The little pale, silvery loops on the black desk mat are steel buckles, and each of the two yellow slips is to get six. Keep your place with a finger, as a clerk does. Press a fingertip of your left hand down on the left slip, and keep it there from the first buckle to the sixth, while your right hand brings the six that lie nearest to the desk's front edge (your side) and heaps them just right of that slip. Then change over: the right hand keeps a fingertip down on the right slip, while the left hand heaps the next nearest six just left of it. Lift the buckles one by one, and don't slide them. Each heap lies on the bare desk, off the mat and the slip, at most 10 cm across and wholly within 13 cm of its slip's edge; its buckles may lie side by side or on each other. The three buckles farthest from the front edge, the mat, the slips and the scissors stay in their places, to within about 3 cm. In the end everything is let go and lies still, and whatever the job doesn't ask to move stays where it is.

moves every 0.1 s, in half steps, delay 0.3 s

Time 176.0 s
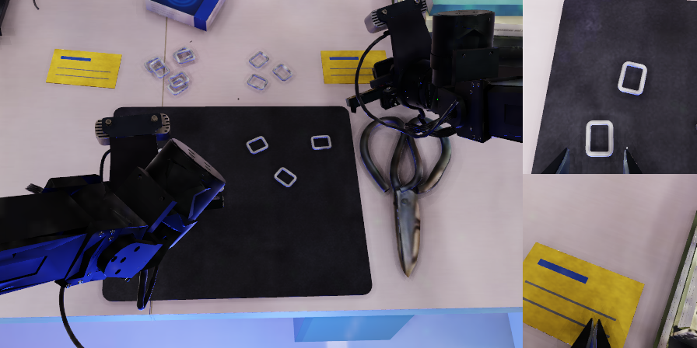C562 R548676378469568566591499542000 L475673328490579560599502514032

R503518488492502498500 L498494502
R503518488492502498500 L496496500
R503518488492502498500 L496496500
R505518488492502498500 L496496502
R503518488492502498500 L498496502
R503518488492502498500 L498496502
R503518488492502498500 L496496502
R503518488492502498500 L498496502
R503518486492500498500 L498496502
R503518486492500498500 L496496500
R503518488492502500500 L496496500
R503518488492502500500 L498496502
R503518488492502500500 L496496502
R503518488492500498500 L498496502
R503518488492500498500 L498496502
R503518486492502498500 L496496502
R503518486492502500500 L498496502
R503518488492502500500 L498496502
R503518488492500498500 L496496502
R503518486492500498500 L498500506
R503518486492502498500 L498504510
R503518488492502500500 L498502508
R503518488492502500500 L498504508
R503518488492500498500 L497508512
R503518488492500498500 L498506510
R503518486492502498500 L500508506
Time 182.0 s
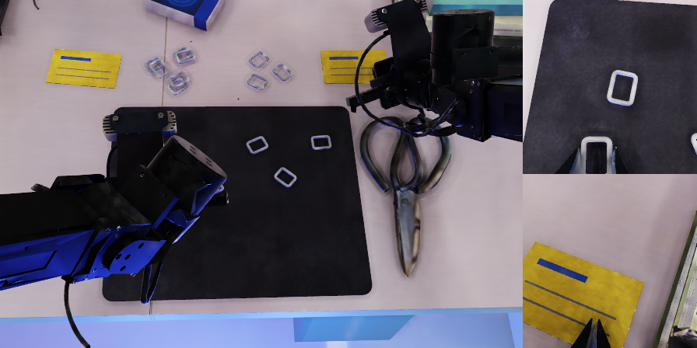C562 R548676378470569566591499542000 L478673333496578562600500507019

R503518488492500498500 L549490554500528502490
R503518488492500498500 L551488559502528500490
R503518486492502500500 L549490556502528502490
R503518486492502500500 L547492556502528502490
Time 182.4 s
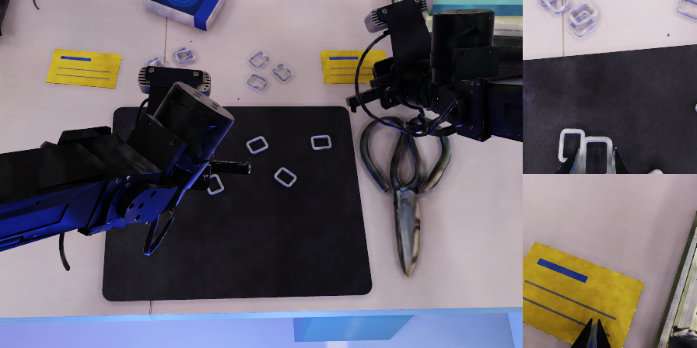C562 R548676378469569566591500542000 L489670345508578561599500487019

R503518488492502498500 L549492558500528502490
R503518488492500498500 L549494554500528502490
R503518488492500498500 L550496552500528502490
R503518488492502500500 L549498554500528502490
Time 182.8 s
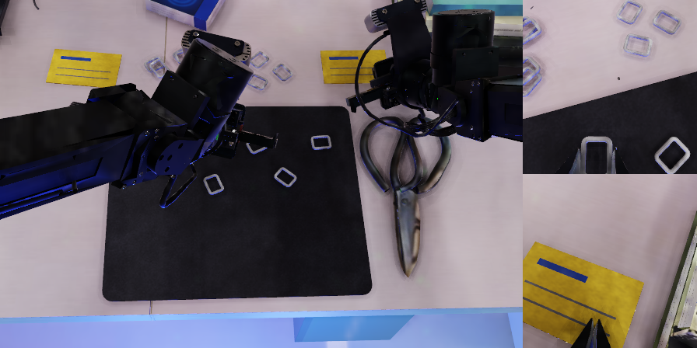C562 R548676378469569566591500542000 L498670356518579559595500470019

R503518488492502500500 L547498554500528500490
R503518488492502498500 L546502550502528500490
R503518488492500498500 L540504546502526500490
R505518488492502498500 L534504538500522502490
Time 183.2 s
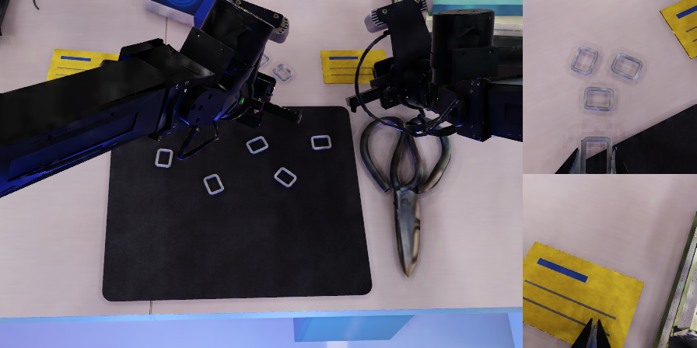C562 R548676378469569566591500542000 L506671366527579555590500456019

R503518486492502498500 L529500531500518502490
R503518488492502498500 L521496521502512500490
R503518488492502498500 L515502513502514500490
R503518488492502498500 L513504513502514500490
